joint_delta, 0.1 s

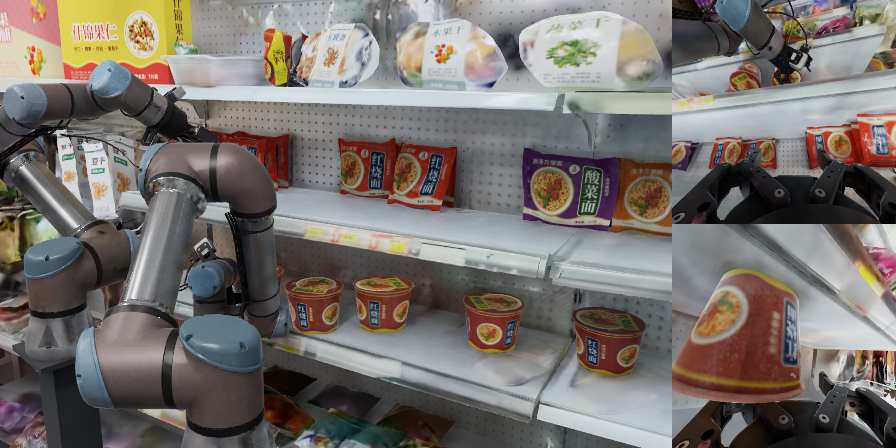R joints 133 -33 103 -237 -93 -9, 478 311 110, 74 63 -21, -67 73 -17, 88. L joints 12 -149 127 -84 -35 -71, 373 241 448, 83 2 -55, -2 100 0, 87. Camera -473 -996 632, 70 68 -24, 70 -72 0

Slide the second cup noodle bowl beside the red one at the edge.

R491490529488498502500
